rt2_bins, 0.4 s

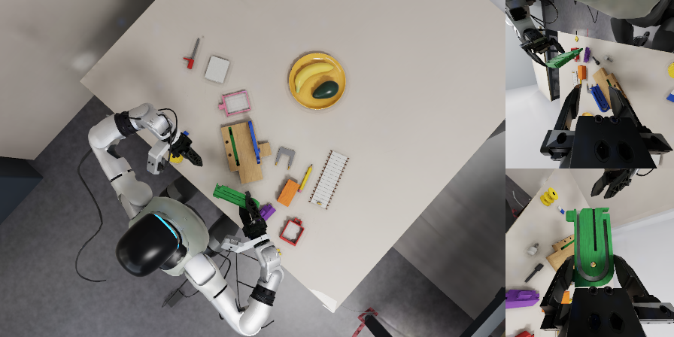R 207 -90 223, 33 90 -28, 48 10 87, 65. L 194 97 233, -2 -72 -69, -16 69 -71, 46. Camera 266 -65 1327, 3 3 -100, 71 -70 0

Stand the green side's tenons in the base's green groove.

0 117 150 134 106 106 179 180 115 114 149 147 102 81 116
